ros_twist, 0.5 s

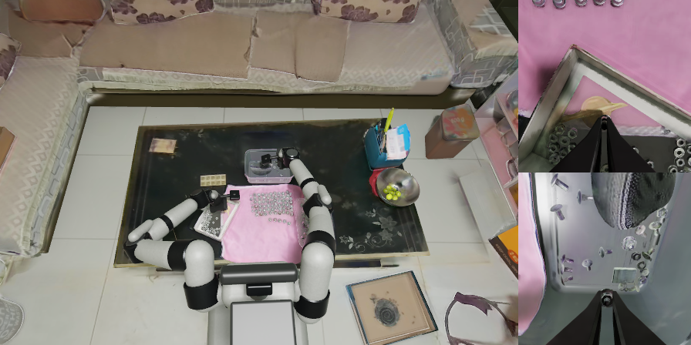R 612 -151 66, 12 2 -99, 99 8 12, 10. L 413 131 42, 1 -34 -94, -100 -6 2, 4. Camera -140 14 1345, 49 -3 -87, -5 -100 1

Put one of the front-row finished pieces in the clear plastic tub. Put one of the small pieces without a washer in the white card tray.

right_twist: {linear: {x: 0.001, y: 0.001, z: -0.032}, angular: {x: -0.03, y: -0.02, z: 0.00}}
right_gripper: {position: 0.000}
left_twist: {linear: {x: -0.001, y: 0.001, z: -0.015}, angular: {x: 0.00, y: 0.00, z: 0.00}}
left_gripper: {position: 0.000}
